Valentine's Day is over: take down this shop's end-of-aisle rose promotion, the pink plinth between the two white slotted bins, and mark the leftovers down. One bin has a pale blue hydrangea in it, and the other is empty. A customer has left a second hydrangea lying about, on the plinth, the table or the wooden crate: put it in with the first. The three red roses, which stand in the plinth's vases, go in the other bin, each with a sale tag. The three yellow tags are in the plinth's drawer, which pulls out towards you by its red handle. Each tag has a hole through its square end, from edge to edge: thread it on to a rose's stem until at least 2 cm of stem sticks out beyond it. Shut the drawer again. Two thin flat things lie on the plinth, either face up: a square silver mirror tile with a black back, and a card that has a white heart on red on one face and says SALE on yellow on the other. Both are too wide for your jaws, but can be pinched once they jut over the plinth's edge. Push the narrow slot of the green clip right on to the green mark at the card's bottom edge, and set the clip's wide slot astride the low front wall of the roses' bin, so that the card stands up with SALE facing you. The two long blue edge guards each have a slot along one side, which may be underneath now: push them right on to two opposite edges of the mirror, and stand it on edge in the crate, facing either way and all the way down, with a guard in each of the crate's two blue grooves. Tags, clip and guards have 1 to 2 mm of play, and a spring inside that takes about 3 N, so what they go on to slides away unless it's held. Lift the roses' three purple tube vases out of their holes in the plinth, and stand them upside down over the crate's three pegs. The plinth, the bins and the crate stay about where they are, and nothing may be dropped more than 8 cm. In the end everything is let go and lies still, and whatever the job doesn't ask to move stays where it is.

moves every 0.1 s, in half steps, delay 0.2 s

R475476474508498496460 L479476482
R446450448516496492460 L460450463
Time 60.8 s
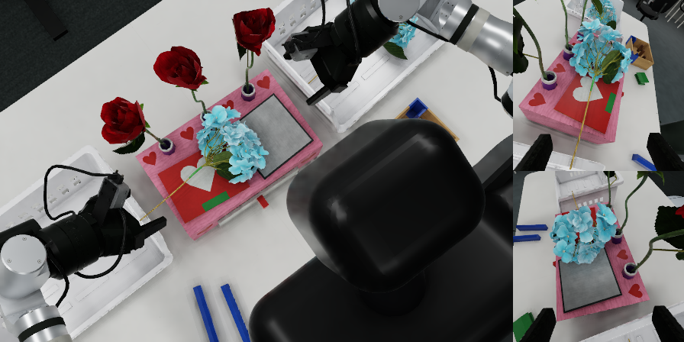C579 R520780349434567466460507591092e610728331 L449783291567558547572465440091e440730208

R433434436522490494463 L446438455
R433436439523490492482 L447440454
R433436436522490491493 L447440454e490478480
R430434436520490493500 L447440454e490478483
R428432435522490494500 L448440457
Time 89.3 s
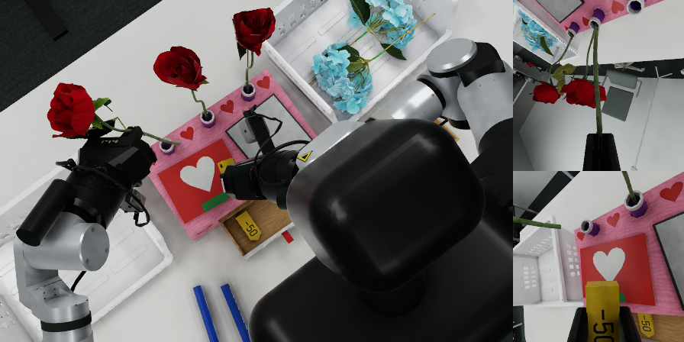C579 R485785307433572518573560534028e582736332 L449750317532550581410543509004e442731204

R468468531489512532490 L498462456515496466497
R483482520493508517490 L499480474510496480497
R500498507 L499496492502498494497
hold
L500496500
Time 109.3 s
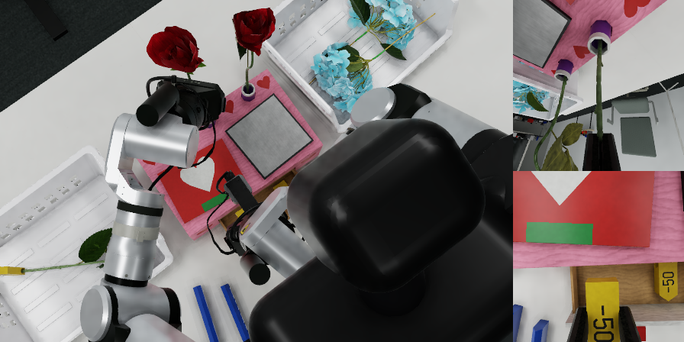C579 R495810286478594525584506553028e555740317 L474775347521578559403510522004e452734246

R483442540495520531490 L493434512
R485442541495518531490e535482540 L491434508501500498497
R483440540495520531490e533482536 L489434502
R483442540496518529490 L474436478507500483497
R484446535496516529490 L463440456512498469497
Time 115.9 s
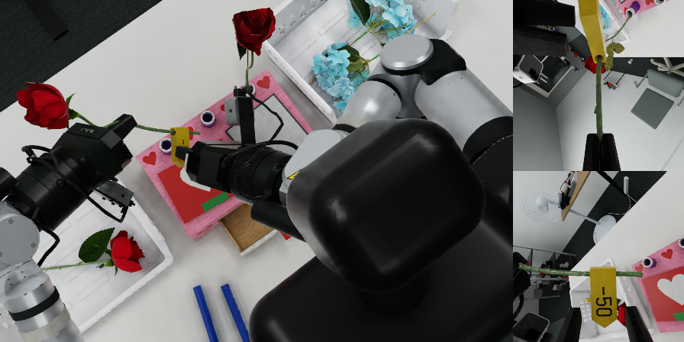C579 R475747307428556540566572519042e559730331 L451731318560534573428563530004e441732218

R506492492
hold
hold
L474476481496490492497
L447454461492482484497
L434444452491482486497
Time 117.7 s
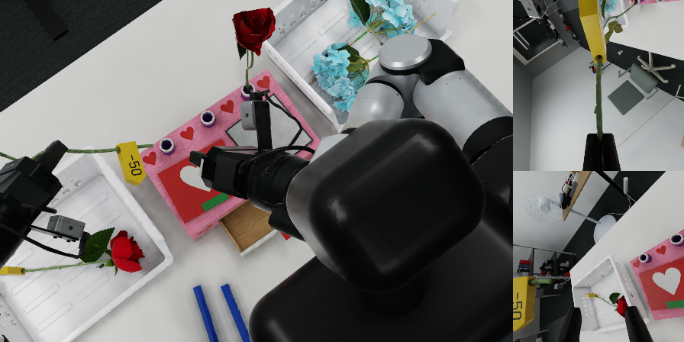C579 R478743305427556539566573518042e558730331 L426717305543529585444583500004e439727206

L350746464474406414497e582586500
L385800423469404410497e593584499
L453690443479446447497e558548498
L490692429478450452497e560540499
L503734401474434441497e576544501
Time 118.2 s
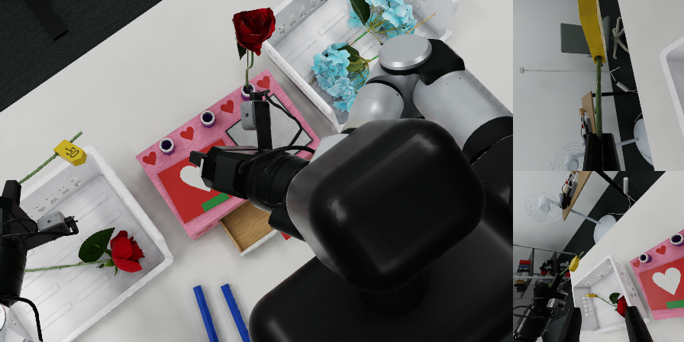C579 R478743305427556539566573518042e558730331 L395773296497538592519591463004e455744207

L546754383471442439497e581542497
L544650426483464463497e550524499
L518554471493486485497e520508500
L502508494
hold
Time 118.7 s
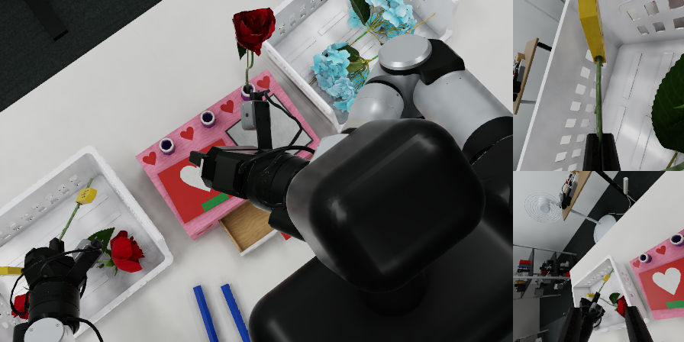C579 R478743305427556539566573518042e558730331 L400815277480558579564569465004e468751207

hold
hold
L499508502
L500516500
L499520502
L497520500
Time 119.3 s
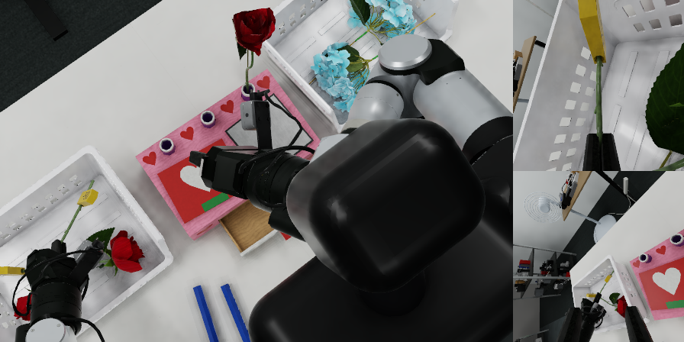C579 R478743305427556539566573518042e558730331 L400816277480558579564569465004e467751208

L497518500
L497518500
L496518502
L496518502
L496510502500498503525
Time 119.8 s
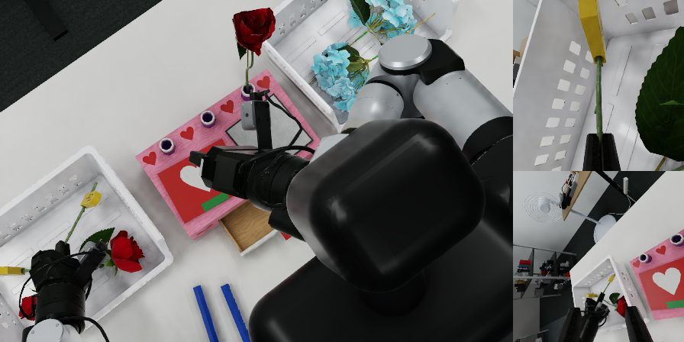C579 R478743305427556539566573518042e558730331 L400822277480558579564569465004e466750211

L497502500500498503525
L500498503500500500517
L500500500
hold
hold
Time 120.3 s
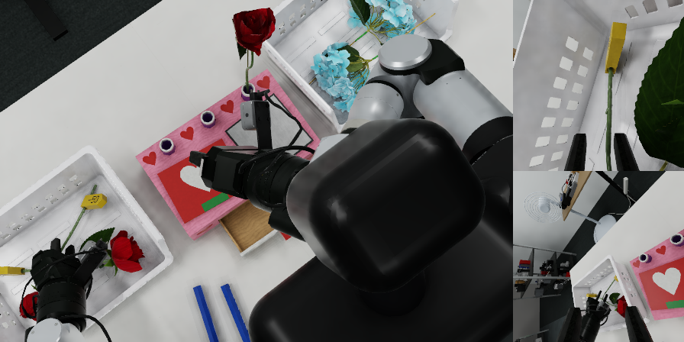C579 R478743305427556539566573518042e558730331 L399823277479558579564569466027e465750212

hold
L505468486
L507436473
L508426472
L510426480
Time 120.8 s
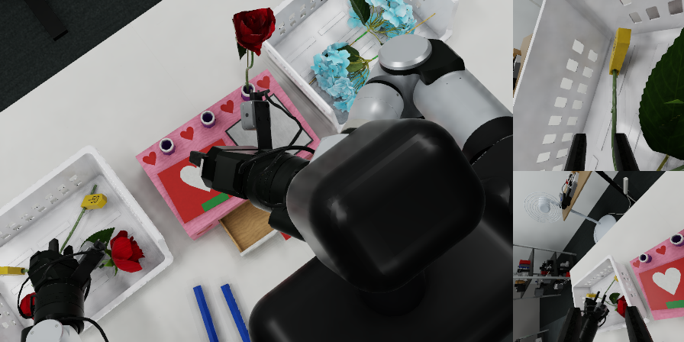C579 R478743305427556539566573518042e558730331 L399816275479558579564569466027e467751207

L505422489
L503422490
L502454494
L499488494
L500502497
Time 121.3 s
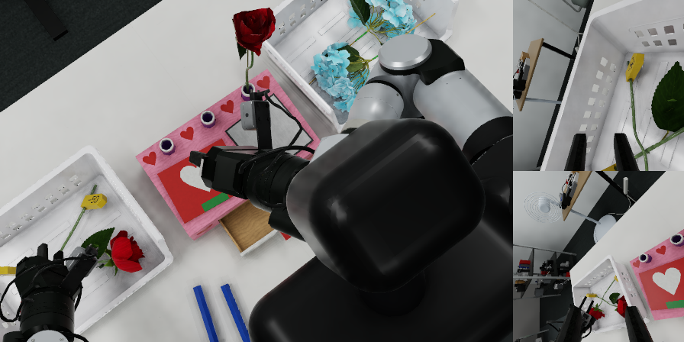C579 R478743305427556539566573518042e559730331 L401798273480558579563569465027e472750197

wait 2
R503522500503496492500e504504498
R511584498507490473500e515514496
R534664495511480448500e532526491
R566722494514472431500e545534489
R606750491510468423500e553538485
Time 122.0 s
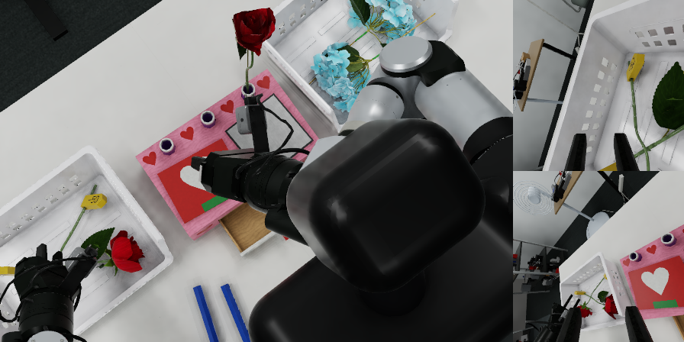C579 R480760304436567537576558529042e562732330 L401798272480558579563569465027e472750196

R641748487504466424500e557536483
R657718486499470430500e555532483
R645666488496476445500e545524483
R596598491496486468500e530514490
R544540498499496487500e514506495
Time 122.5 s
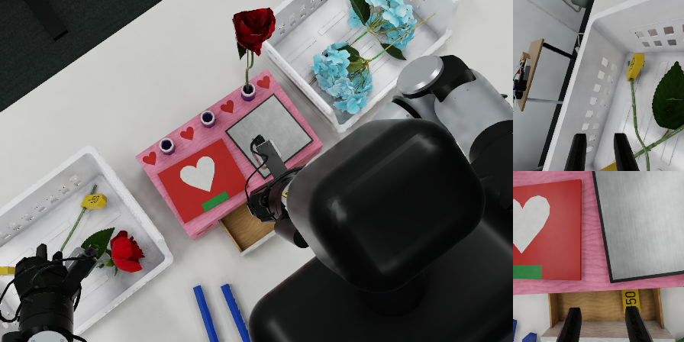C579 R512816301477594526583505555042e572739327 L401798272480558579563569465027e472750196

R511510498
R504502498
hold
hold
hold
hold
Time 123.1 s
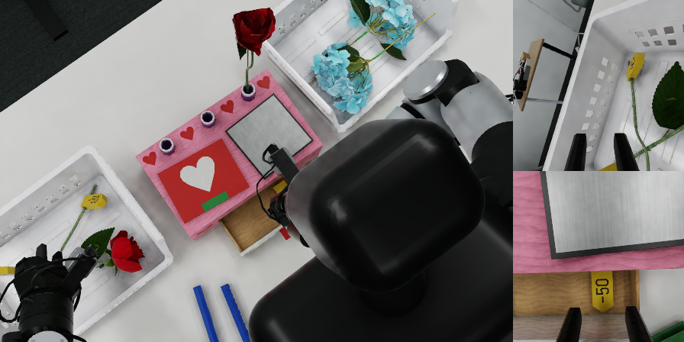C579 R518821301482595526583500556042e575741326 L401798272479558579563569465027e472750197

L504500508500502503500e500500503
L516502532499512504500e496502512
L539502568497526510500e489504525
L559500605497536518500e484504538
L577496628497546525500e482504549
L597490645496558529500e479502559
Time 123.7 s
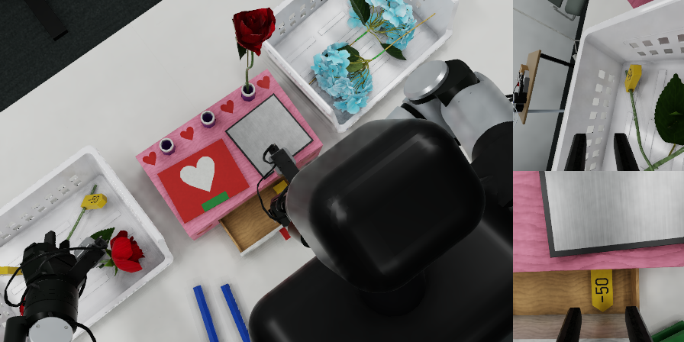C579 R518821300482595526583500556042e575741326 L407799284487559580552573455027e470751202

L614484653497564535500e476500567
L629480652499570542500e477496572
L638478643501574550500e477492575
L645474631503576554500e478488578
L649474614505578558500e479482579
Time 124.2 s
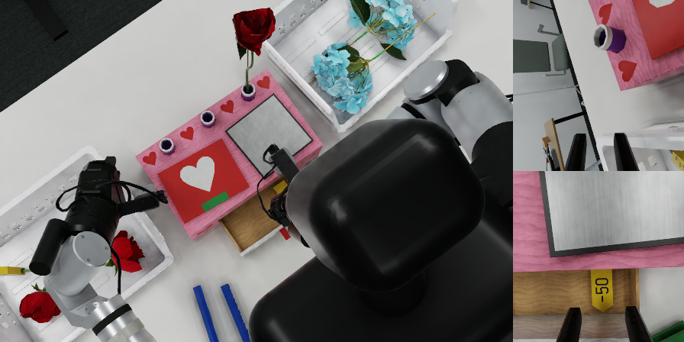C579 R518821300482595526583500556042e575741326 L437796320512562578491579439027e465750217

L645478596507578562500e480478577
L636482578508578563500e483474574
L624486561508574563500e485472571
L607490546509568561500e489470566
L592494533509564559500e492470558
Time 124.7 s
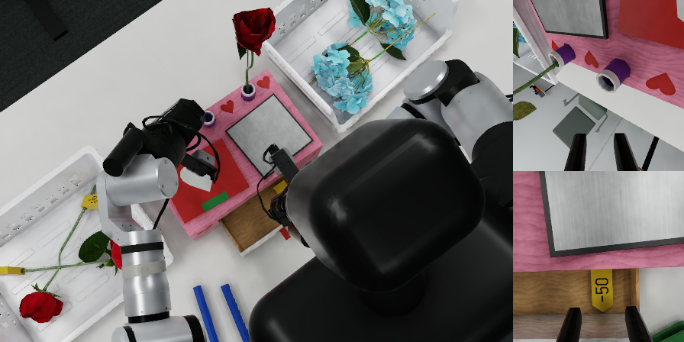C579 R518821300482595526583500556042e575741326 L472792343526570567419553477027e461745235

L573498522508558553500e493472550
L559502514507550548500e495474541
L543504509506540539500e496478532
L531502505504530528500e498484523
L516502505504516515500e498490513
